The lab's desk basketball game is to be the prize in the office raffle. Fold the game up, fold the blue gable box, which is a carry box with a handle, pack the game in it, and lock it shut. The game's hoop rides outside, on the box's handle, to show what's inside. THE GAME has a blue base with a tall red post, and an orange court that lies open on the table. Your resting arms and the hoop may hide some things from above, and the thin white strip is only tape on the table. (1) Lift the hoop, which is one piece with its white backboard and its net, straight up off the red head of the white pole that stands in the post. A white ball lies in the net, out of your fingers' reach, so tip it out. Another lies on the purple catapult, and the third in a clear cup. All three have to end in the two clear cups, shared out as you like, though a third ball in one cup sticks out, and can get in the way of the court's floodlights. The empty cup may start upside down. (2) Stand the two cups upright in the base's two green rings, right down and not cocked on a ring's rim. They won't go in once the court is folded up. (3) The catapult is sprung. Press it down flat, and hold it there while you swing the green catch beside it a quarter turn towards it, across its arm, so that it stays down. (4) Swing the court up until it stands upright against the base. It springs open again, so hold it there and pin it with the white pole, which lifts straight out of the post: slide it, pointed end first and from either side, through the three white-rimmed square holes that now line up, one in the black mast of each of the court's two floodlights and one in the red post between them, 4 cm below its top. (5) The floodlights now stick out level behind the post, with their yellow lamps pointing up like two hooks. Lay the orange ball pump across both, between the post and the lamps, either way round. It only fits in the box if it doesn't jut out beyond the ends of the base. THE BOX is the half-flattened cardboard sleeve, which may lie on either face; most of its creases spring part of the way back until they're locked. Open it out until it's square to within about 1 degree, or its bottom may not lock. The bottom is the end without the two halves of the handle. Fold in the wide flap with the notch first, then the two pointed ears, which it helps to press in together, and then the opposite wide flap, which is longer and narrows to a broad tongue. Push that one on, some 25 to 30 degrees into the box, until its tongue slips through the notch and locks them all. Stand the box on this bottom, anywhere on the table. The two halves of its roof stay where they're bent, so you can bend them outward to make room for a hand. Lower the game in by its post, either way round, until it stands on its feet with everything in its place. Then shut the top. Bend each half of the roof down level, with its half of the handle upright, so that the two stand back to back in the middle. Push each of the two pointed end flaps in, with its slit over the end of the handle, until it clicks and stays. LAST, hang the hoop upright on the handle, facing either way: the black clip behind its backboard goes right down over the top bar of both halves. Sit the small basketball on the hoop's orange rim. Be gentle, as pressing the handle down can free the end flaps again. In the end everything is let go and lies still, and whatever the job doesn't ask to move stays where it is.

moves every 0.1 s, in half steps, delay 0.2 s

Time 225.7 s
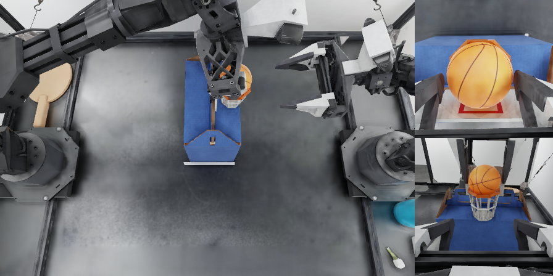C573 R534613311402520497503502400080 L510607311525597502502502400068

L500500500500500500510
L500500500500500500510
L500500500500500500506
hold
hold
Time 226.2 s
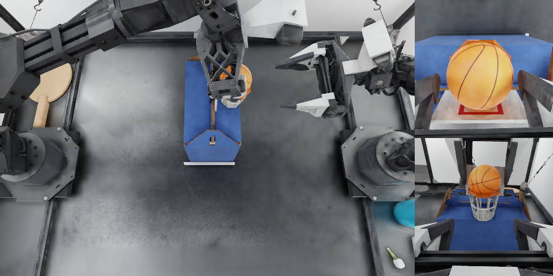C573 R534613311402520497503502400080 L510607311525597502502502400077

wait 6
L496480500
L491460500
L484428501500502491500
L481412502500502482500
L470408501500502473500
L459404507502500465500
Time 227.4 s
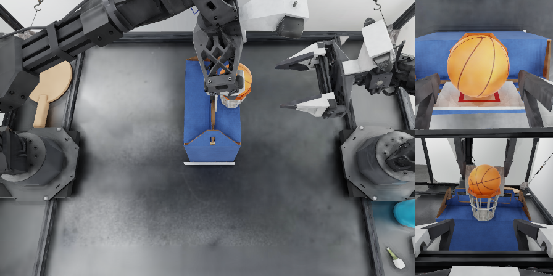C573 R534613311402520497503502400080 L508601310525597501501501400077

L436426509502498459500
L420450508501500456500
L410462507501500453500
L403470506501498453500
L402474505501496453500
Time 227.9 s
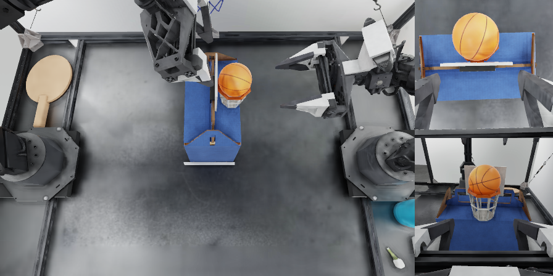C573 R534613311402520497503502400080 L494588310552585501500501400077

L403478503499498453500
L439488506498498468500
L474496507498496486500
L498504504
L504504502
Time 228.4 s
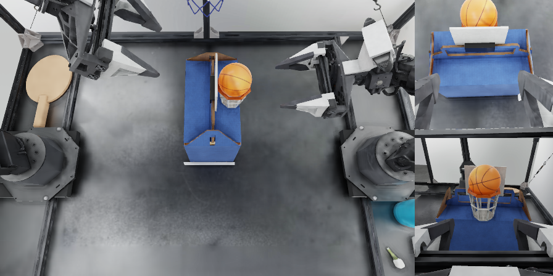C573 R534613311402520497503502400080 L476584311573568502502502400077

L506504501
L504504502
L504504502
L504502502
L504504502
L504504502
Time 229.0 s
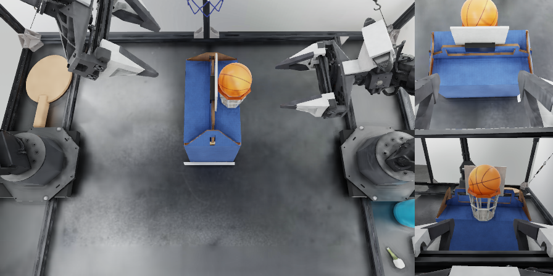C573 R534613311402520497503502400080 L476584311574568502502501400077

hold
hold
hold
hold
hold
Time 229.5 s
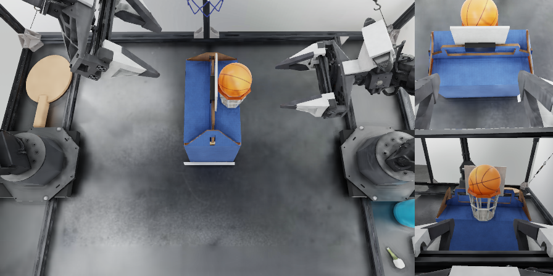C573 R534613311402520497503502400080 L476584311573568502502501400077

hold
hold
hold
hold
hold
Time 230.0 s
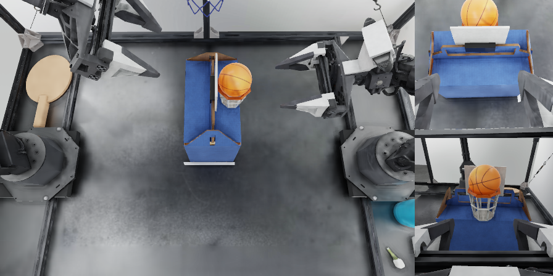C573 R534613311402520497503502400080 L476584311573568502502501400077

hold
hold
hold
hold
hold
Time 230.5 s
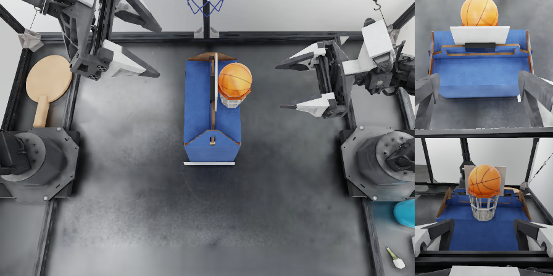C573 R534613311402520497503502400080 L476584311573568502502501400077

done
